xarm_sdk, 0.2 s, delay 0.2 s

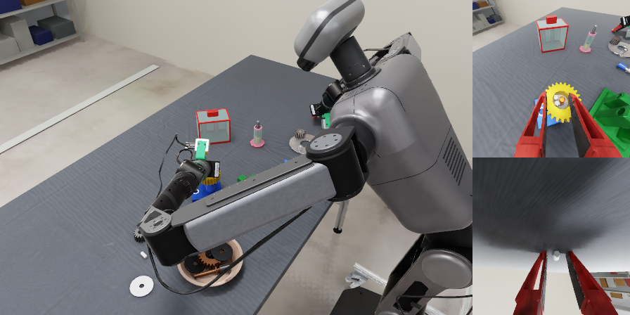R 325 -572 12, 39 -38 -84, 69 72 0, 29. L 448 86 128, 39 -73 -56, -88 -47 -1, 29. Camera -140 808 906, 42 -66 -63, -84 -54 0
right.set_servo_cartesian([324.8, -572.4, 12.3, -179.9, 33.3, 136.0])
right.set_gripper_position(277)
left.set_servo_cartesian([448.1, 86.2, 127.7, -179.0, -56.3, -63.0])
left.set_gripper_position(276)

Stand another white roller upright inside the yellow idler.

right.set_servo_cartesian([323.9, -571.9, 11.7, -180.2, 32.9, 135.7])
right.set_gripper_position(0)
left.set_servo_cartesian([448.0, 86.0, 127.6, -179.0, -56.3, -63.1])
left.set_gripper_position(285)
